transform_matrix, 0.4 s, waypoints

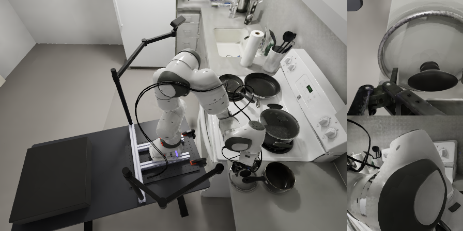R 320 -322 34, -1 -31 -95, 100 -3 0, 87. Camera -135 -554 1004, 15 58 -80, 97 -25 0
matrix: 0.034 0.999 -0.007 0.320 0.951 -0.035 -0.306 -0.322 -0.306 0.004 -0.952 0.034; gripper: 0.087

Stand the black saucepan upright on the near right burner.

matrix: -0.319 0.946 0.047 0.347 0.924 0.322 -0.208 -0.320 -0.212 -0.023 -0.977 0.141
